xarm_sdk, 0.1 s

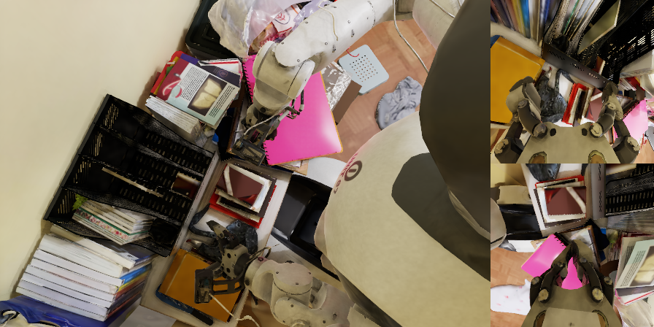R 309 -35 192, -1 43 -90, 100 4 0, 0. L 272 241 168, 82 10 -56, 41 -78 47, 111. Camera 229 135 987, 8 -14 -99, -85 -52 0
right.set_servo_cartesian([308.9, -35.0, 192.3, 179.9, -25.7, 92.2])
right.set_gripper_position(0)
left.set_servo_cartesian([271.6, 241.1, 168.4, 140.1, -42.9, 57.6])
left.set_gripper_position(788)

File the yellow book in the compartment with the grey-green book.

right.set_servo_cartesian([308.8, -34.7, 192.5, 179.8, -25.7, 92.2])
left.set_servo_cartesian([237.2, 257.2, 153.5, 136.2, -37.7, 66.7])
left.set_gripper_position(791)
